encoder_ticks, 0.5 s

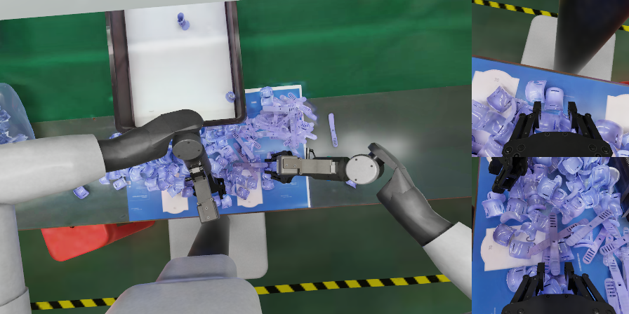R joints 66 83 -104 -109 37 -4 41, 272 -205 67, 6 71 -70, 100 -9 0, 26. L joints -88 5 126 -82 -37 -25 -63, 193 -37 56, -62 -11 -77, -18 98 0, 36. Camera 305 -104 774, 0 -1 -100, -8 -100 1
2796,2991,861,813,2471,2004,2516,26,1045,2109,3485,1114,1633,1768,1337,36

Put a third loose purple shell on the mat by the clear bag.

2796,2991,861,813,2471,2004,2516,27,1049,2138,3493,1086,1628,1801,1375,38
